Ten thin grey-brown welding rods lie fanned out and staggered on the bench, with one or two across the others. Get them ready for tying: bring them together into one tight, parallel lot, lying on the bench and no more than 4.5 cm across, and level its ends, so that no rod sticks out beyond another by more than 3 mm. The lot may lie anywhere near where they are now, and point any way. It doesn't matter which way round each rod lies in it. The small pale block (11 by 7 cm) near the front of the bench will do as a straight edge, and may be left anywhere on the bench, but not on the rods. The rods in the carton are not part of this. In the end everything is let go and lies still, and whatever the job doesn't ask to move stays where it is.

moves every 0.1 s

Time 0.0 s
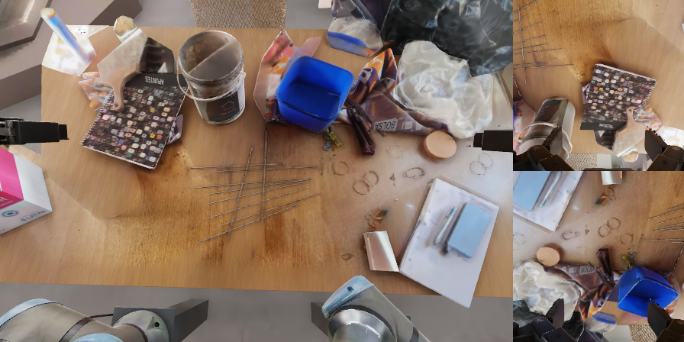C569 R594593299501588548400500503088 L413594304503587548400501505088

R499510496498499500500 L513509504498500500500
R498521492496499500500 L527518508496501500500
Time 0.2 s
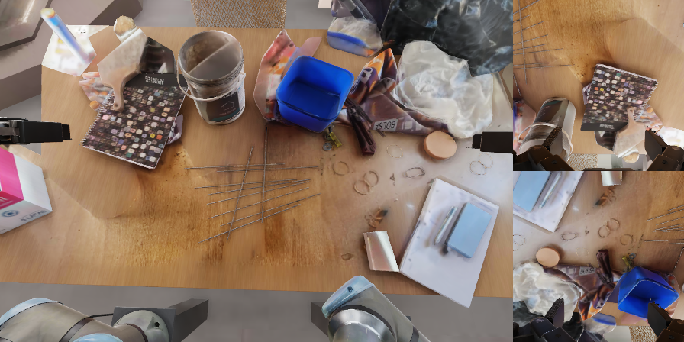C569 R594595298501588547400500502088 L416596305503588547400501505088

R496534486493498500500 L544531514493501501500
R495539484491498499500 L551536516491502501500
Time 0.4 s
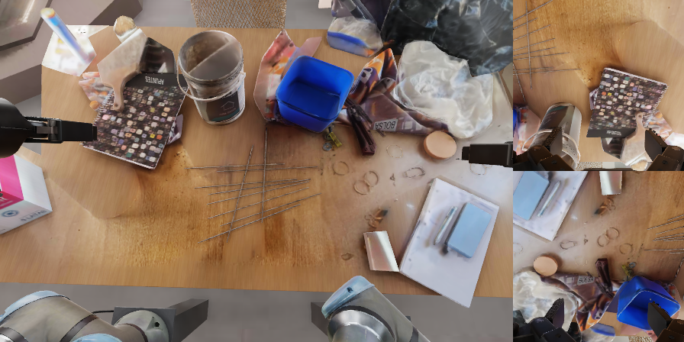C569 R593602295500590543400500501088 L424602307503590543400501506088

R495542482490498499500 L557539517490502501500
R495543482491498499500 L557539517490502501500
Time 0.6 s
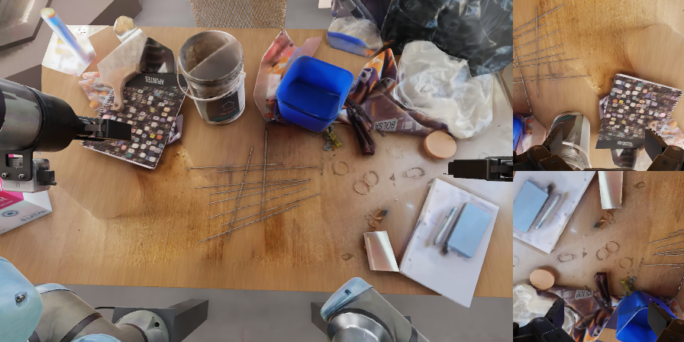C569 R592610292500593537400500500088 L434609310503593537400501507088

R496543482491498500500 L557539517491501501500
R496543482491498499500 L557539517491501501500
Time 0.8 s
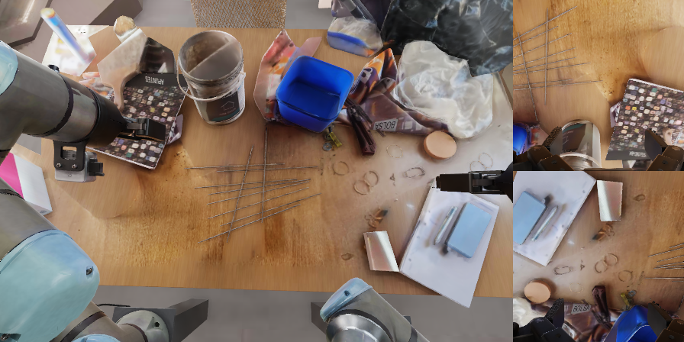C569 R591618289500595531400500499088 L445616313503595532400500508088

R496542483491498499500 L557538517491501501500
R495543483491498499500 L557538517490502501500
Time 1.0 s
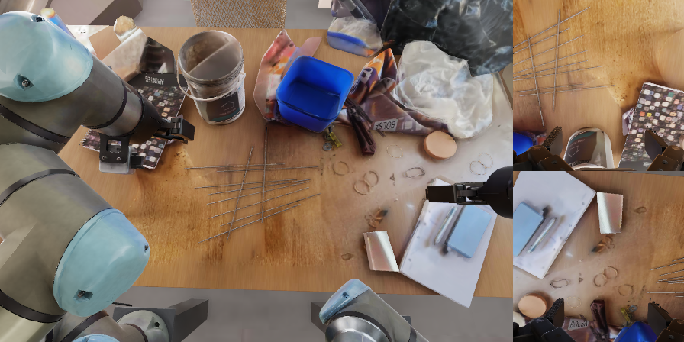C569 R590626285500597526400501497088 L455623316502597526400500508088

R495543483491497500500 L557538517490502501500
R495543482491497500500 L557538517491502501500
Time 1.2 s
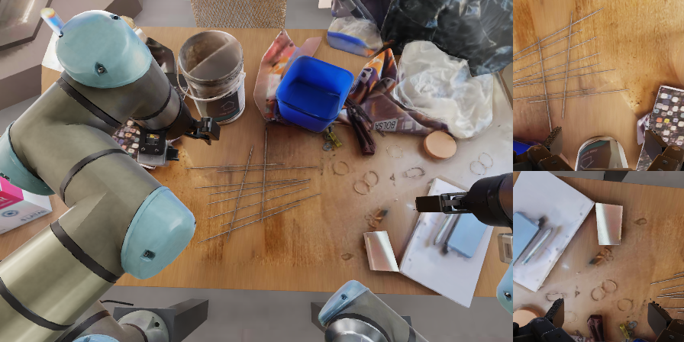C569 R589634282500598520400501496088 L466630319502598520400500510088

R496543482491498500500 L557538517491501501500
R495543482491498499500 L557538517491501501500
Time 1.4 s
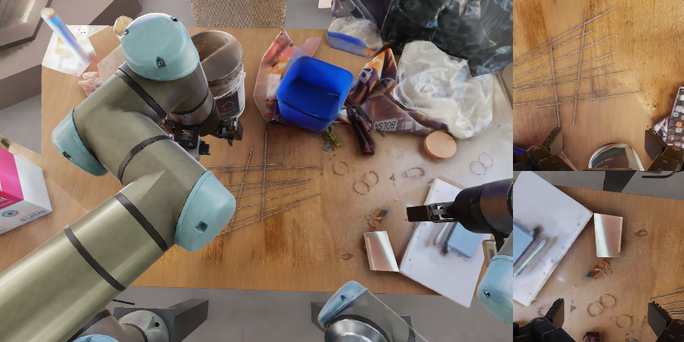C569 R588642279500599514400500494088 L476638322501599514401499510088

R496543483490498499500 L557538517491502501500
R495543483490498500500 L558538517491502501500
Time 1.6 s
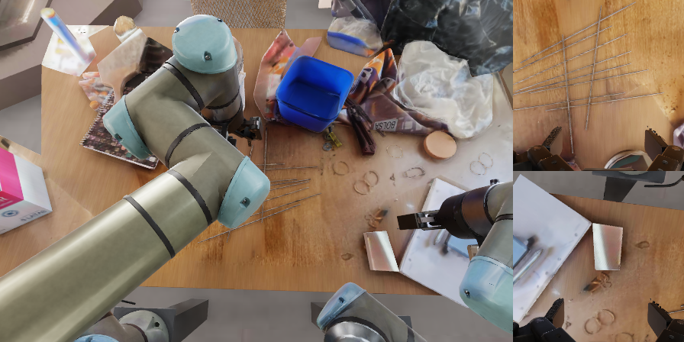C569 R588650276500600508400501493088 L487645325500600508401499512088

R496539484491498500500 L552535516491502500500
R496535485493498500500 L546531514492501500500
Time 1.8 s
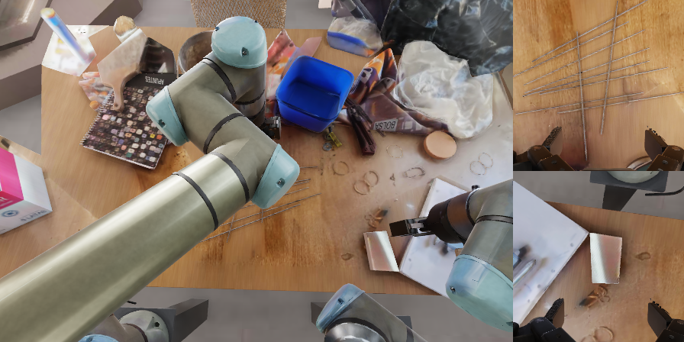C569 R587657273500600503400500492088 L496651328500600503401500513088

R498520492496499500500 L527518508495501500500
R499508497 L512508503
